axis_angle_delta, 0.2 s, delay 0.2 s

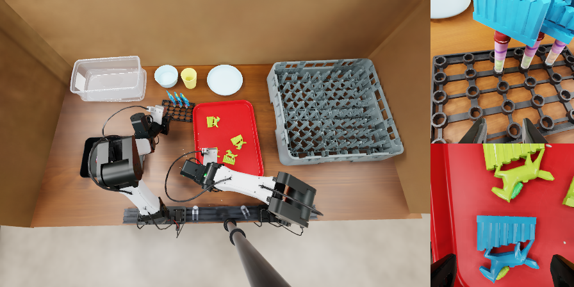R 182 46 56, 34 -1 -94, 1 -100 1, 67. L 445 250 39, 79 -37 -50, -37 -92 9, 27. Camera 29 30 895, 31 -1 -95, -2 -100 0

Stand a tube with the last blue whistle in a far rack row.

right rotation: -0.36 -0.88 -0.32 0.1; gripper: 6.8
left position: -3.7 3.4 3.3; rotation: -0.12 0.71 0.69 18.2; gripper: 2.8
